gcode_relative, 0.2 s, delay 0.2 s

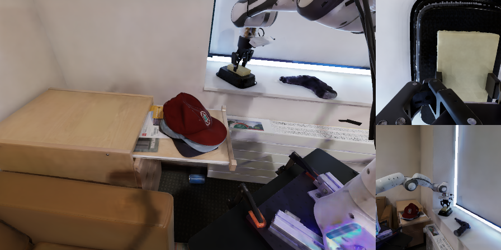R 706 -367 112, 1 0 -100, -2 100 0, 57. Camera 65 408 489, 63 -45 -63, -54 -84 6

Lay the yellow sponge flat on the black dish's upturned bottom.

G91 G1 X0.0 Y0.0 Z0.0 A0.0 B0.0 C0.0 S40.0
